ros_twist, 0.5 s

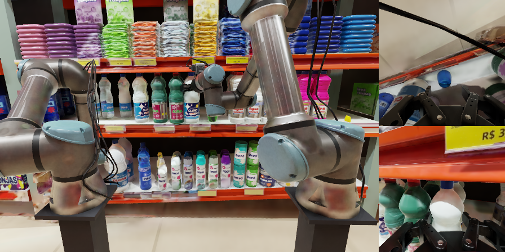R 571 39 764, 91 32 -28, 33 -94 0, 77. L 552 610 270, 44 -16 -88, 35 94 0, 76. Camera -553 -1 866, 97 5 -25, 4 -100 -2

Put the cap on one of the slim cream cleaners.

right_twist: {linear: {x: 0.000, y: 0.000, z: 0.000}, angular: {x: 0.00, y: 0.00, z: 0.00}}
right_gripper: {position: 0.077}
left_twist: {linear: {x: 0.060, y: -0.025, z: -0.152}, angular: {x: 0.00, y: 0.00, z: 0.00}}
left_gripper: {position: 0.076}
